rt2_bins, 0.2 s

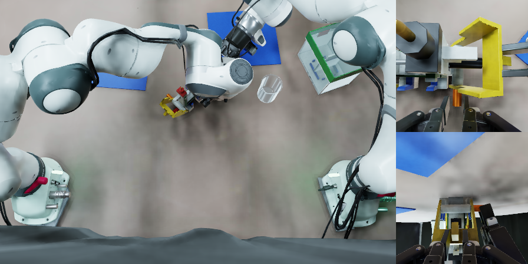R 386 -54 82, -68 63 -37, -69 -72 3, 21. L 302 -52 36, 21 17 -96, 72 -70 3, 23. Camera -172 1 1146, 29 0 -96, 1 -100 1

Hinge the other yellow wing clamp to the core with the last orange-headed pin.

0 128 128 128 128 128 128 194 129 128 129 127 128 130 186
